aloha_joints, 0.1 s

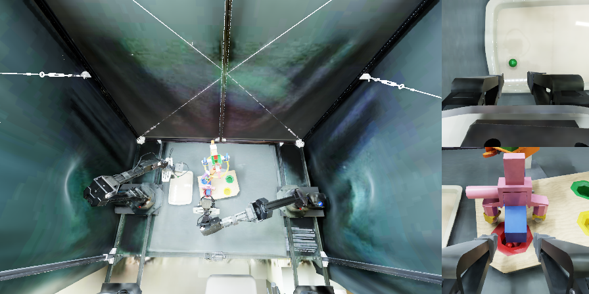R joints 18 58 -45 123 -100 -66, 8 75 72, 88 -2 -47, -4 -100 -2, 37. L joints 51 -20 57 -16 46 62, 150 303 62, -2 -26 -96, -100 1 2, 28. Camera -218 19 1240, 44 -2 -90, 1 -100 2
[0.897, -0.357, 0.990, -0.283, 0.800, 1.079, 0.46, 0.318, 1.018, -0.778, 2.144, -1.753, -1.149, 0.59]

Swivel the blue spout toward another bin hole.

[0.897, -0.357, 0.990, -0.283, 0.800, 1.079, 0.48, 0.299, 1.018, -0.760, 2.148, -1.739, -1.137, 0.61]
